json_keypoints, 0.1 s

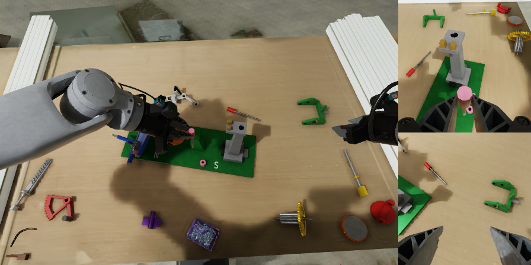R 371 -360 235, 54 19 -82, 34 -94 0, 50. L 377 27 214, 5 -72 -69, -100 -5 -2, 14. Camera 101 15 757, 46 -2 -89, -5 -100 0
{"right": {"points": [306.0, -382.8, 333.0, 359.1, -327.2, 234.5, 382.5, -392.8, 234.8]}, "left": {"points": [371.3, 113.7, 297.8, 360.4, 26.6, 214.2, 394.5, 28.4, 214.8]}}

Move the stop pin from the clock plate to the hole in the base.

{"right": {"points": [305.8, -382.7, 333.0, 358.9, -327.0, 234.5, 382.3, -392.8, 234.7]}, "left": {"points": [366.1, 84.8, 225.8, 360.1, -1.1, 141.6, 380.0, -0.2, 141.6]}}
